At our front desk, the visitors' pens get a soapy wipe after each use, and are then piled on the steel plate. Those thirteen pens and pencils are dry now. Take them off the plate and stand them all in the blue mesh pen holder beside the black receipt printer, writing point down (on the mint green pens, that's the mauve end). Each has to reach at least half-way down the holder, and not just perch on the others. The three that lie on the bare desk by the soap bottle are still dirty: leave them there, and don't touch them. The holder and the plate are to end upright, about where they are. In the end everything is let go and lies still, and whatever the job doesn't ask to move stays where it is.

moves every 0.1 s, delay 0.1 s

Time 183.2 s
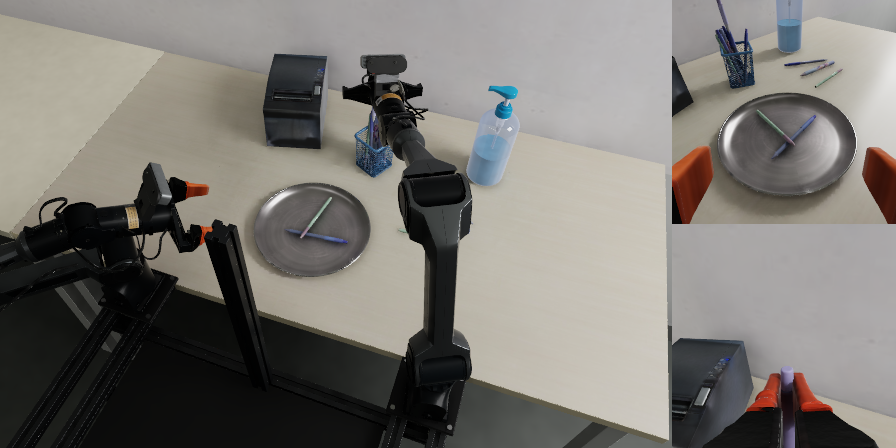C553 R521690496489520597599504510009 L443706415586531540542503409098

R503497500
hold
hold
hold
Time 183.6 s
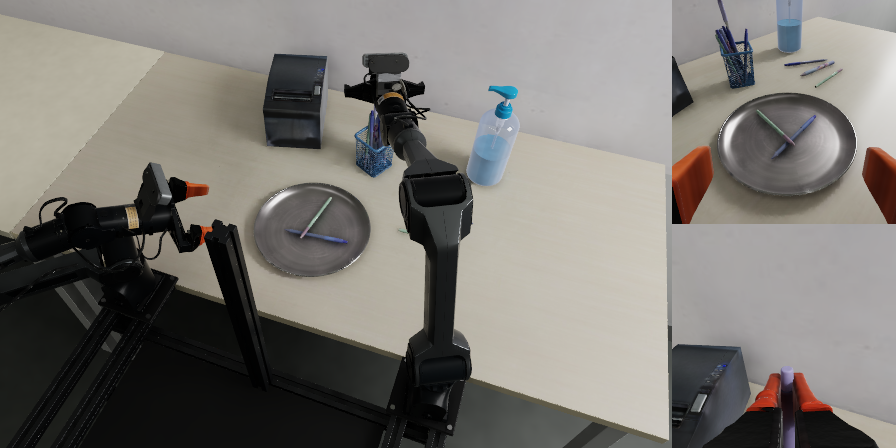C553 R522689496490518598599503510009 L443706415586531540542503409098

hold
R500515498500500500509
R500529496499500499500
R500539495
R499544495
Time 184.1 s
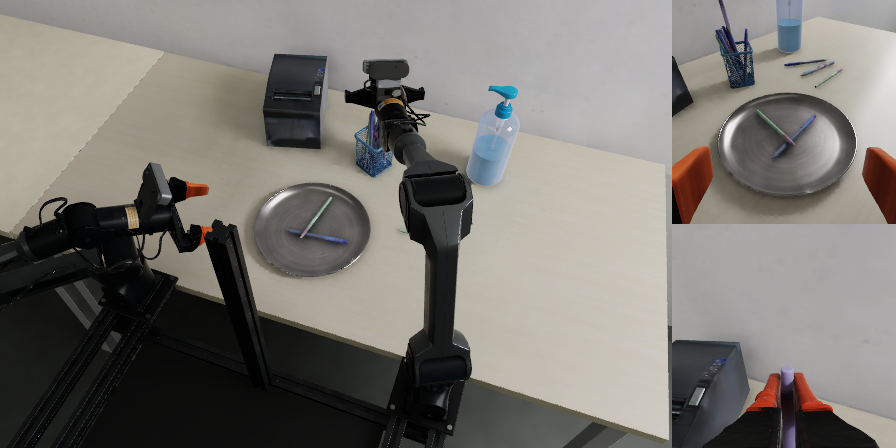C553 R523692495490517598599503510009 L443706415586531540542503409098

R498545495
R498543495
R497538496499499500500
R496534497
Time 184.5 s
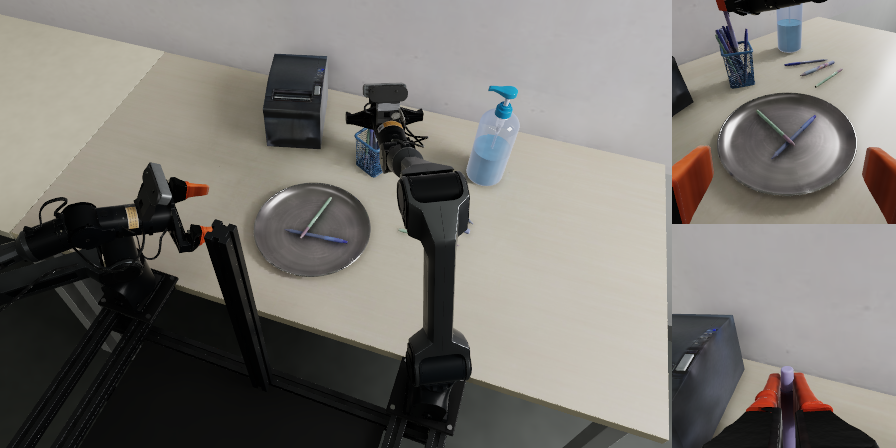C553 R523705492491518598600503509009 L443706415586531540542503409098

R495531497
R495529497
R495527497
R496526497
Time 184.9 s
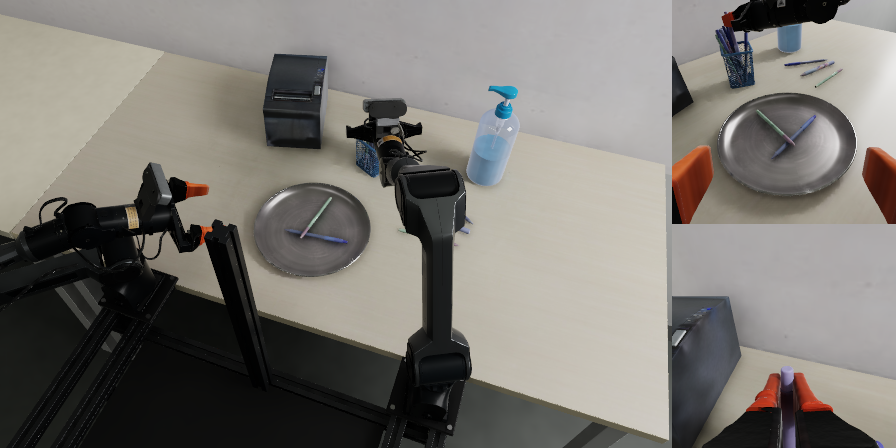C553 R524713491491518598600503509009 L443706415586531540542503409098

R496519497
R496513498
R495509499
R495508500
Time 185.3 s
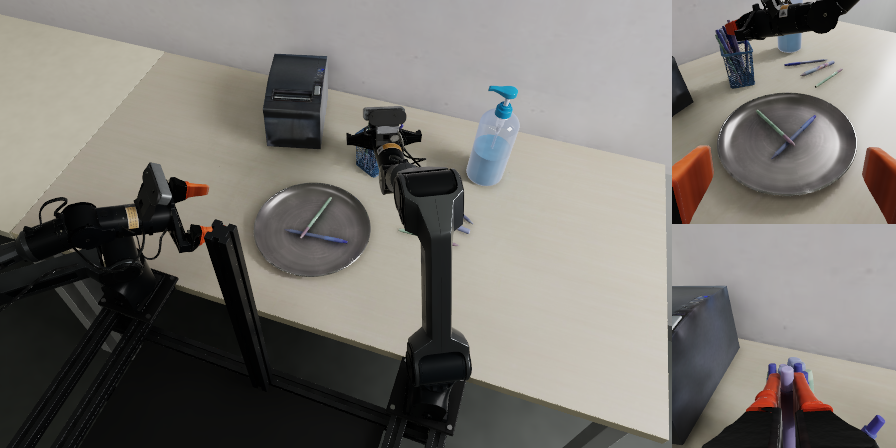C553 R524717490491517598600502509009 L443706415586531540542503409098

R495508500
R496507500
R497504500
R497501500
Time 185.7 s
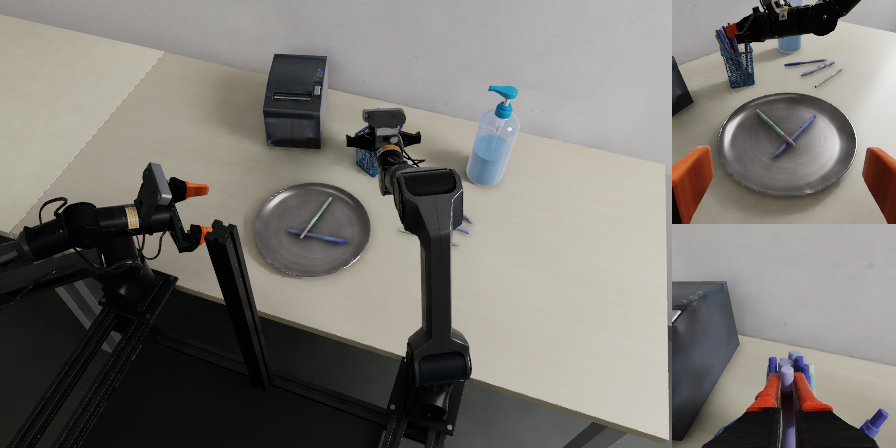C553 R524719490491518598600502509009 L443706415586531540542503409098

hold
hold
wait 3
R500500500500499500514
R500500500500499500509
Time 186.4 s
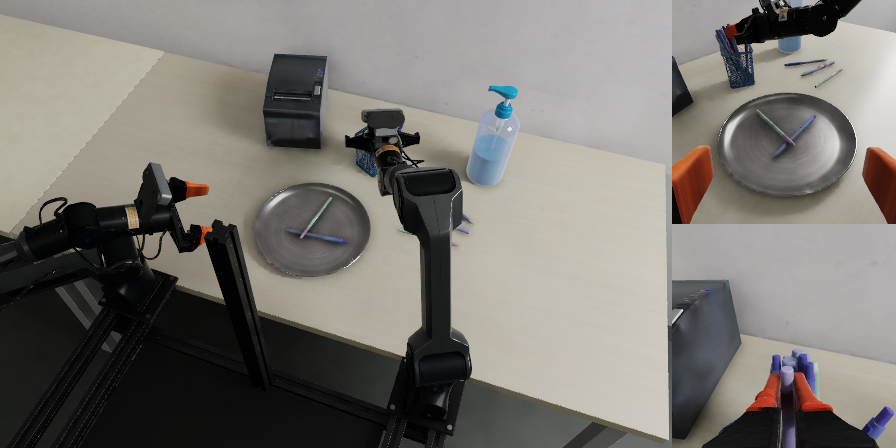C553 R523719490490519598600503509012 L443706415586531540542503409098

hold
hold
hold
hold
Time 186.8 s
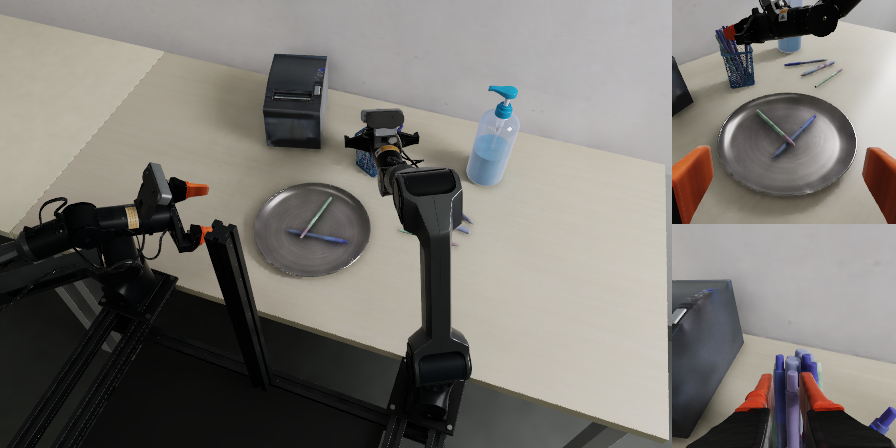C553 R523719490489519598599503510018 L443706415586531540542503409098

hold
R501497496
R501495492
R501487484499500501500
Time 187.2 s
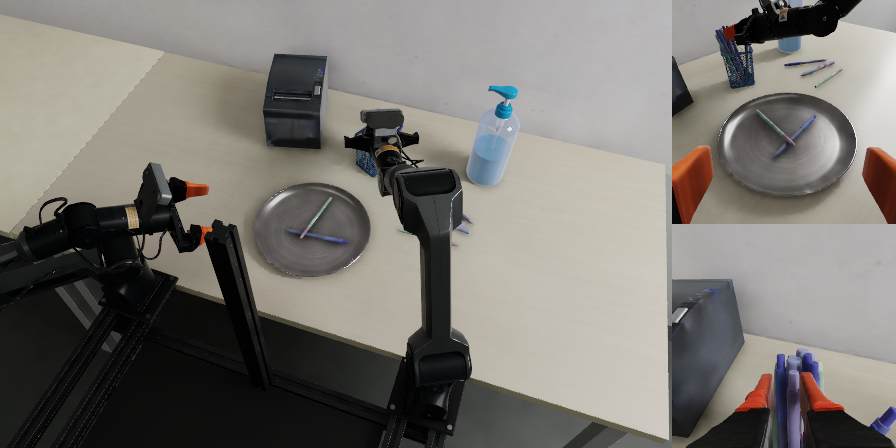C553 R523719490489519598599503511018 L443706415586531540542503409098

R500478478498500501500
R493471485493500504512
R487470494488500507512
R477478497480500510506
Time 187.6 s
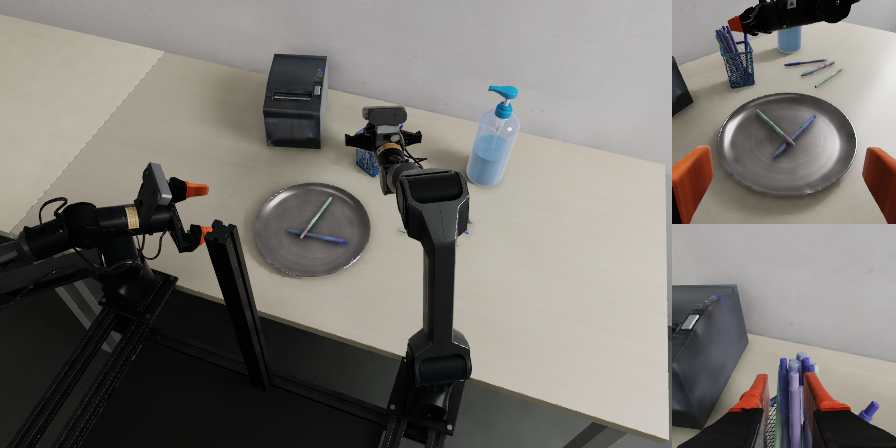C553 R522713485489523597599505510027 L443706415586531540542503409098

R471484498475501512500
R466499489469502514500
R463511481465504515500
R462525468460508514500
